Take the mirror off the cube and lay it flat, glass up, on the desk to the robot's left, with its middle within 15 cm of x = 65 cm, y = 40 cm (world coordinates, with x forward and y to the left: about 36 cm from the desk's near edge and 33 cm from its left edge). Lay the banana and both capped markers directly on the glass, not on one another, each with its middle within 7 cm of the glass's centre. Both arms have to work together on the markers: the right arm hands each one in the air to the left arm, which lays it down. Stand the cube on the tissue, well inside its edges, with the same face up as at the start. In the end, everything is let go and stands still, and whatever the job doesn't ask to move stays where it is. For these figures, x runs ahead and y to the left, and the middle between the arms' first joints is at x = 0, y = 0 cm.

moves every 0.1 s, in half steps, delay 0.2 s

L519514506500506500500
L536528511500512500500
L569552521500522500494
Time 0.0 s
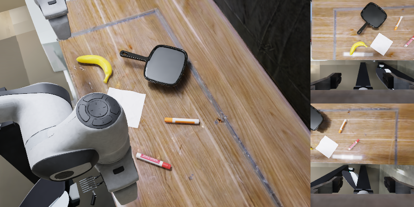C560 R471683312499600501541501409079e367596266 L424681426500600502538501408078e318596381

L596576528499532504494
L623596536496538505495
L639610543496544507500
L650618549498546508494
L654622550498546508495
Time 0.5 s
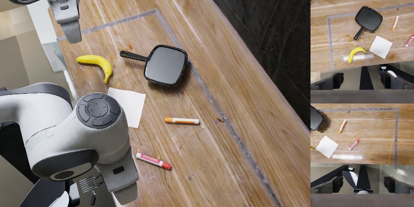C560 R471683312499600501541501409078e367596266 L435689429503600502524501403069e331592387

L656624551498546508494
L656622551498546506500
L656622551498546506494
L657622549496546505500
L646620543497542503500
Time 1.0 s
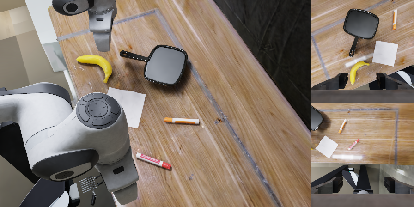C560 R471683312499600501541501409078e367596266 L462709438501600501493501400055e368594401

L635618538497538503500
L607608527496528501495
L584596520496522501495
L557578513496514499500
L536562511496508499500
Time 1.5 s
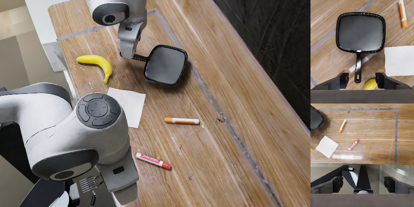C560 R471683312499600501541501409078e367596266 L481725443499600501473501404048e391605409

L523548507
L515540505
L511530504
L510522503
L510516503
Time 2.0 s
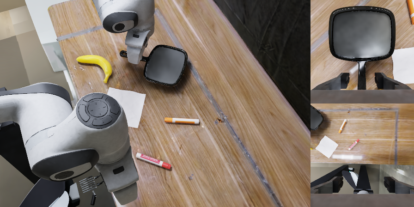C560 R471683312499600501541501409078e367596266 L485734445499600501469500405048e398611412

L510514503
L508512502
L506510502
L502506501
hold
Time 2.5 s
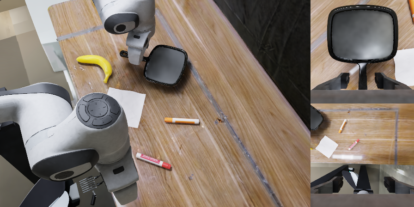C560 R471683312499600501541501409078e367596266 L486736445500600500469499405048e400612413

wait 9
L498514499
L499530497
L497540497
L497546497
L499544497
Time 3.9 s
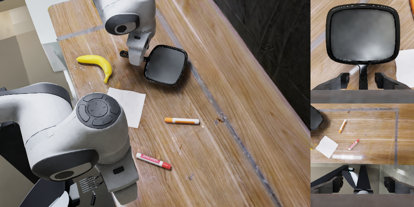C560 R471683312499600501541501409078e367596266 L487738445500600499468499405048e401614413

L499536497
L501528498
L503522499
L503518497
L505518497
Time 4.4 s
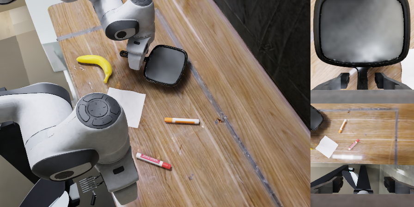C560 R471683312499600501541501409078e367596266 L486744445500600499468499405048e403616414

L504516499500500500483
L504514499500500500483
L504510499500498500492
L504508499502498501510
L504508499
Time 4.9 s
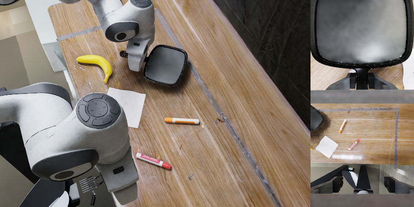C560 R471683312499600501541501409078e367596266 L486745444499600499468499405025e404617415

L504508499
L504506499
L504504499502500501469
L504502499502500501469
L503500499502500501480
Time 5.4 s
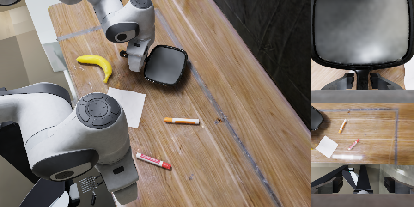C560 R471683312499600501541501409078e367596266 L486746445500600499468499405026e404618415

L500500500502500501480
L500500500502500501480
R504520514500508500500 L499482502502498501490
R509542526500516500500 L499464502
R516580549500530500492 L496436505500494500490
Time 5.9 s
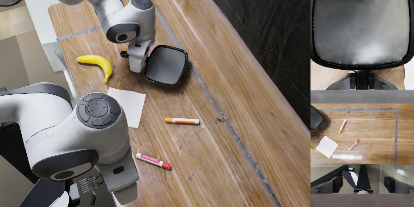C560 R471683312499600501540501409078e367596266 L486747444500600499469499405021e404618415

R518616569499540502492 L491408510500490500490
R524646585499550504490 L464402535501478503490
R526664592498554506500 L438408558499468504490
R530670597498558506490 L412444580498462506490
R532674598500560506500 L395480587496458507490
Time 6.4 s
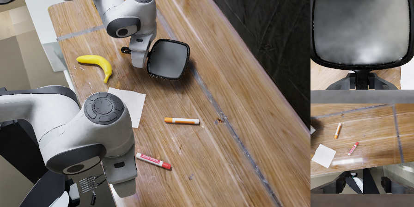C560 R475698322502600501519500402060e381592274 L487738448501600501478501403021e402615414

R538672600500560506492 L395506582494458506490
R542672599500560506500 L401518576494460505490
R544666593500556506492 L418518560496466501490
R542664588501552504500 L436516549496470499490
R534646571501540504500 L456516534497478497490
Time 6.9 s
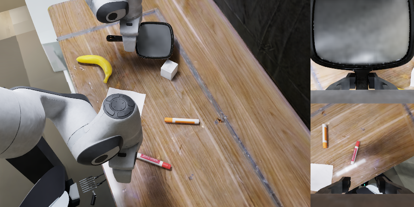C560 R478723337502600500486501401049e408592288 L472739464496600501500501400021e398612417

R526628556499530504500 L468516523497482497490
R522598538499518502500 L479516514497488497490
R518576524500512500500 L483514507497492497490
R514558515498506499500 L488514505497494497490
R510548507 L491514503497496495490
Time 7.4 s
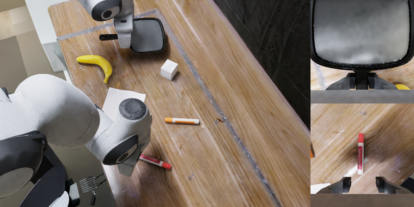C560 R482744347500600501466500406047e432602301 L466743471495600501512501401021e398614420

R508534507 L493506502497496495490
R506524506 L495500503497496495490
R505518506 L496494501497498497490
R505514506 L496490501497498497490
R505514504 L496490501497498495490
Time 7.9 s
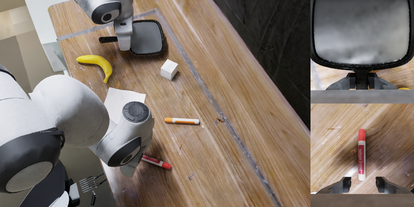C560 R483749348499600500464500407047e437606304 L465747471495600501513501401021e399615421

R503514503 L496490501497498495490
R501510503 L496490501
R501506503 L494490498
L495490496
L495492494
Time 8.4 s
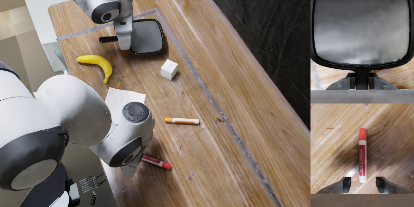C560 R483751348500600500464500407047e438607305 L465747472497600500515501401021e399615422

L495492494
L495494494
L497496497
hold
hold
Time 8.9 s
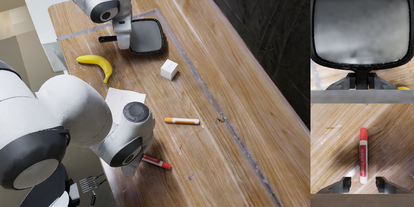C560 R483751349500600500464500407047e438607305 L464746471498600499514500401021e398614422

hold
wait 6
R499506497500500500495 L499522502
R498514499500500500495 L499540502
R498520499500500500495 L497554501
R498524499 L497562501
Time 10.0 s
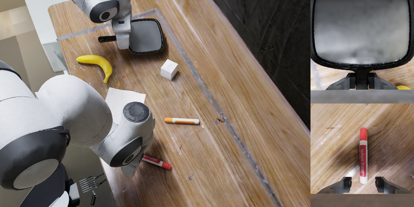C560 R484751349500600500464500407041e438607305 L464746471498600499514500401021e397614422

R497528501 L499558502
R497528501 L503548503
R499526502 L505538504499498497490
R501524503 L509530505
R501522504 L509524505
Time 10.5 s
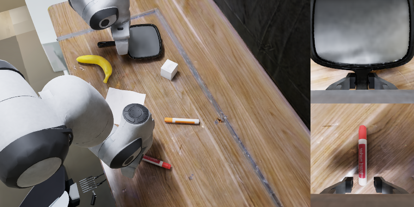C560 R483753348500600499464499407039e439608306 L462753471498600500514500401021e400618423

R503522505 L509522505
R503522505502500501496 L509522505
R503522505 L510522503
R505520506502500501489 L511520504
R505516506500500500495 L511518504
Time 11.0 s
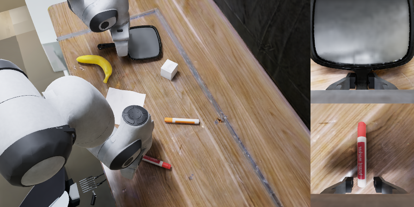C560 R483755348500600500464500407035e440609307 L462756471499600499515499401021e401619425

R506514506 L511516505
R507514504500500500505 L511514505
R505514506 L511514505
R505512504 L511512505
R503510503 L507510504
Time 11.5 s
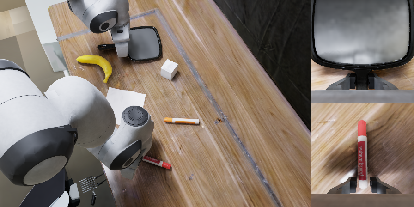C560 R483756348500600500464500407025e441610308 L462757471499600499515499401021e402620425

R501506503500500500475 L503506503500500500518
R501502503500500500475 L502502501500500500518
R500498500500500500482 L500498500500500500517
R498498499500500500482
R498500499500500500482 L495500496
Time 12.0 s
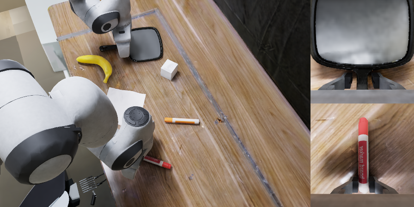C560 R483757349500600500464500407018e442611308 L464758472499600499515499401038e403622426

L493500496
L493500496
L493500496
R498472499500494500490 L497484497
R499446497497490501490 L498468499
R500400508493470502490 L500442500497506501500
R497360518489452503490 L498416499498510499500
R496356539487432502490 L499394489492526498500
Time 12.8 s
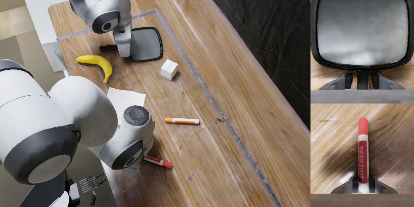C560 R484756349500600499466499406018e440610308 L464757472500600499515500401035e402621426

R494370553485418502490 L497382476487540494500
R492408565483410501490 L498390460483552493500
R492442573481406500490 L498402447481558492500
R496466580481404500490 L501422437479560493505
R496480587482404498490 L506438428478560495505
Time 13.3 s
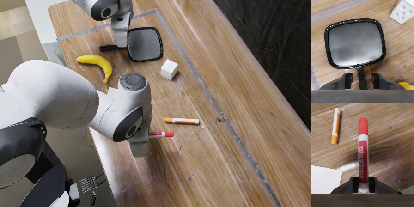C560 R483736360503600493508492401018e430602304 L468742470504600494494494400035e395613424

R501488592482404498490 L509448425478560497505
R502492595482404497490 L511454426477560499500
R505492598483404495490 L512454428477562501505
R505492598483404493490 L515452431475562501500
R507490599484404491490 L518450434476560503500
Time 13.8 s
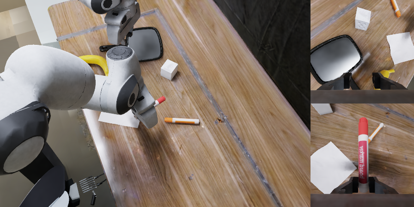C560 R482733377514598488562482424018e430604309 L470732457503598480456483412039e388608423

R507490599487404490490 L520450435475560505500
R507488599487404490490 L518454441477556506500
R508488601489404488490 L519458447481552507500
R508488601493408487490 L515468459485544508500
R508488601497410489490 L512476468487538508500
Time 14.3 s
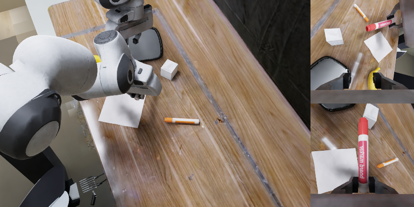C560 R482731395528596494592472473018e432608315 L474724444492594466427472438041e388607422

R507490586499422491490 L508486480491530510505
R508490574499432491490 L506492487495524511505
R510490555498448493490 L504496493497520510500
R509490545500460494490 L504498495499518510500
R508490536499470496490 L504498495499516510500
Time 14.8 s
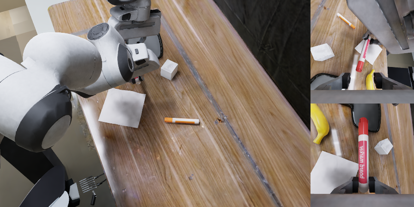C560 R482731410534594509592465520018e435613319 L476719437484591461417466456044e389608422

R506488529501476498490 L504498495499514510500
R506488521501482498490 L504498499501510509500
R506488514501488498490 L501500503502508507500
R507488511498492499490 L501502504504506508500
R506488508498494499490 L498502506504506508500
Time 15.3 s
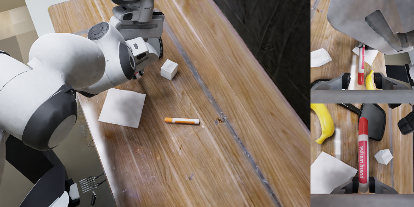C560 R482731415534593514587463533018e436615321 L477718435480589460414464462044e390609422

R506488508 L498502506504504508500
R506488506 L498502506504504508500
R507490504 L501502504504502508500
R506494500 L501504503503500505500
R505498497
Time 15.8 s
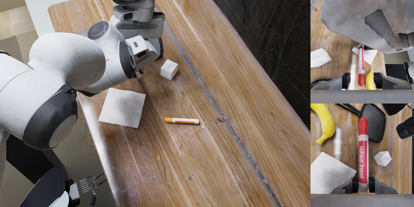C560 R482730416535593515585462536018e436615321 L477718435478589461414463464044e391609423

R501500496
hold
hold
hold
hold
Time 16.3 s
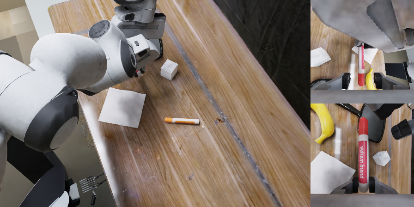C560 R483729416535593515585462537018e437615320 L477719435477589461415462464044e392610423

hold
hold
L496514492
L492528485
L491540481500502500496
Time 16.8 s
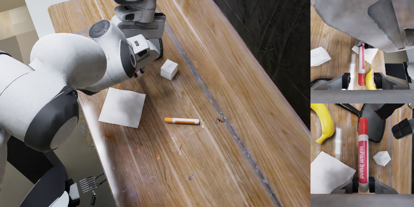C560 R483729416534593514585463536018e437615320 L477719435477589462415462464044e392610423

L489548480
L493546483
L495540488
L496532492
L497526495504498495500
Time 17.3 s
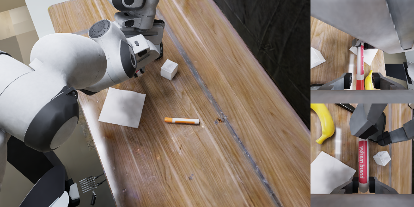C560 R483729416534593514586463536018e437615320 L476724432474588461415460465037e393611423

L499522496504498495500
L499520496504498495500
L499520496504498495500
L499520496
L499518497504498495490
